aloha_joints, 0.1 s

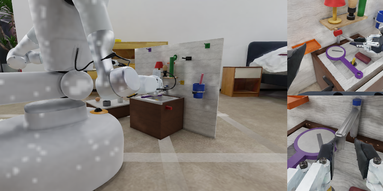R joints -53 71 0 89 19 -9 -7, 580 -3 278, 80 54 -26, 56 -83 -1, 24. L joints 98 -58 -46 -134 -30 18 18, 404 175 448, 84 -48 -26, -50 -87 0, 95. Camera -212 -768 448, 62 76 -18, 77 -63 0
[1.711, -1.014, -0.802, -2.347, -0.525, 0.316, 0.319, 1.00, -0.917, 1.236, 0.005, 1.547, 0.325, -0.154, -0.115, 0.25]

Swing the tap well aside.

[1.711, -1.014, -0.802, -2.347, -0.525, 0.316, 0.319, 1.00, -0.843, 1.168, 0.031, 1.464, 0.369, -0.120, -0.257, 0.19]
